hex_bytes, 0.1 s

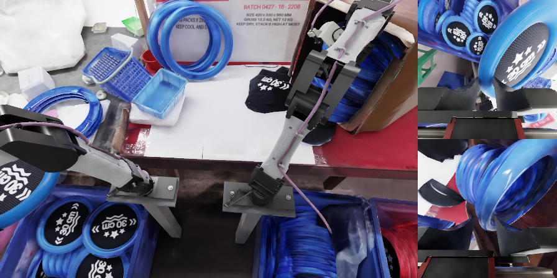R 438 525 597, 20 88 44, 62 -46 63, 51. L -543 578 130, -31 93 20, -37 -31 88, 36. Camera 762, -2 84 54, 100 3 0

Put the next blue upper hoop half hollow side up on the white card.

8008008008008008006C18096D78B98127CF747FFF
